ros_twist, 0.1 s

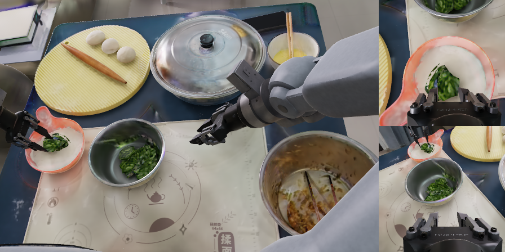R 420 -111 182, 18 66 -73, 90 -41 -15, 34. L 488 328 60, 4 -34 -94, -99 10 -7, 39. Camera -7 -197 856, 55 13 -82, 4 -99 -13

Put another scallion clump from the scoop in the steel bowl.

right_twist: {linear: {x: 0.000, y: 0.000, z: 0.000}, angular: {x: 0.00, y: 0.00, z: 0.00}}
right_gripper: {position: 0.035}
left_twist: {linear: {x: -0.006, y: -0.025, z: 0.067}, angular: {x: 0.00, y: 0.01, z: 0.64}}
left_gripper: {position: 0.036}
